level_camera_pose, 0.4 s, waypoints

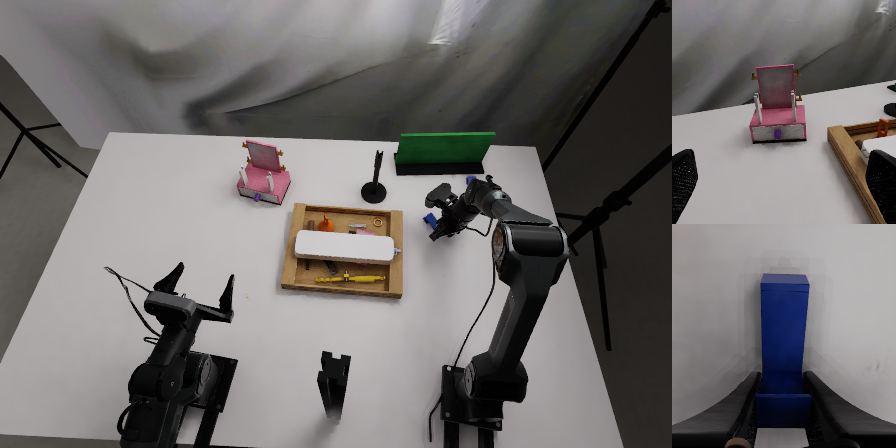R 297 908 519, -14 98 16, 78 1 63, 23. L -264 716 300, 19 13 97, 97 11 -21, 100. Camera 930, 0 86 51, 100 0 0
R574727380486598516578501563023 L434679325519513597597511479100

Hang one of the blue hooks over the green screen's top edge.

R575712383489596527583493556000
